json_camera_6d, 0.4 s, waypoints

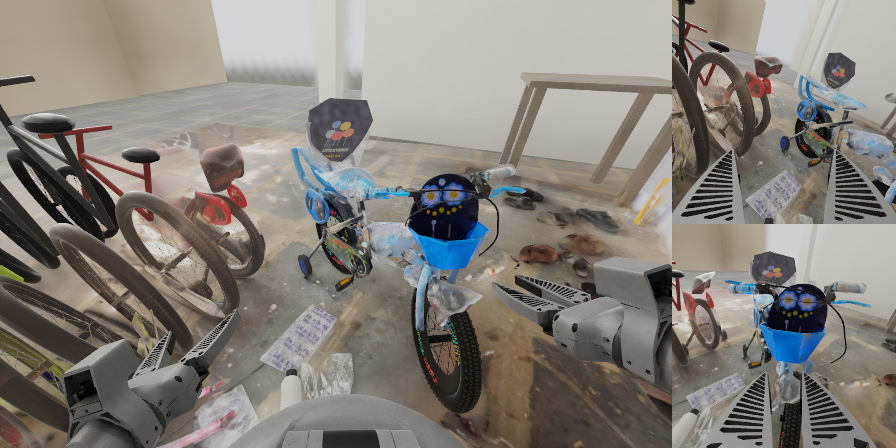R 313 111 484, -19 -13 97, 96 -23 16, 40. L -241 187 491, -2 -26 97, 94 -33 -7, 119. Base. Camera 997, 0 -83 -56
{"right": {"position": [0.313, 0.111, 0.484], "rotation": [-0.201, -0.965, -0.171, 0.961, -0.228, 0.159], "gripper": 0.040}, "left": {"position": [-0.241, 0.187, 0.491], "rotation": [-0.338, -0.908, -0.246, 0.941, -0.331, -0.072], "gripper": 0.119}, "base": [0.000, 0.000, 0.000]}

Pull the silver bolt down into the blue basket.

{"right": {"position": [0.292, 0.001, 0.528], "rotation": [-0.298, -0.950, -0.090, 0.940, -0.309, 0.147], "gripper": 0.026}, "left": {"position": [-0.241, 0.187, 0.490], "rotation": [-0.338, -0.908, -0.246, 0.941, -0.331, -0.072], "gripper": 0.119}, "base": [0.000, 0.000, 0.001]}
